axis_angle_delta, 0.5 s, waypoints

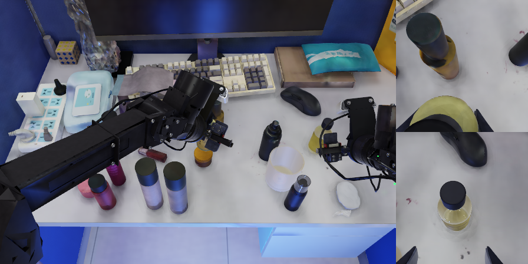R 441 -297 115, 70 13 -70, 18 -98 -1, 57. L 449 2 133, 55 -32 -77, -50 -87 1, 45. Camera 5 -2 710, 60 3 -80, 4 -100 -1

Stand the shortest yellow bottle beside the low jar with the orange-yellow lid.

right position: 0.0 0.0 0.0; gripper: 5.7
left position: 0.4 -5.7 -3.4; rotation: 0.19 -0.12 -0.97 2.1; gripper: 0.0
